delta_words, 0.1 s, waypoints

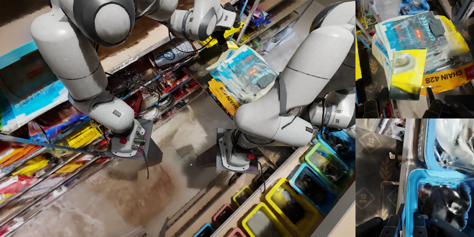R 838 824 218, 45 85 -27, 60 -51 -62, 17. L 248 632 643, 47 87 15, 32 0 -95, 63. Camera 887, 1 94 33, 100 -1 0

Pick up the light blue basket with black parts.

R right 2 up 41 near 2 tipaway 1 close 17 L left 1 up 1 tipaway 0 close 40
